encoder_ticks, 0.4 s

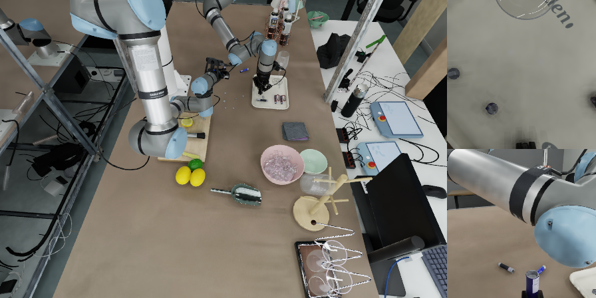R joints 17 -68 89 2 87 13, 350 -15 174, 34 88 -34, 93 -36 0, 12. L joints -36 -157 -47 -106 -115 -111, 579 -13 24, 0 0 -100, 75 -66 0, 10. Camera 417 -1132 1011, -3 57 -82, 100 6 0
2240,1270,3061,2072,3032,2197,12,1635,260,1519,840,737,780,10

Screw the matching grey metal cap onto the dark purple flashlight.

2240,1270,3061,2072,3032,2197,0,1632,267,1487,866,735,782,0
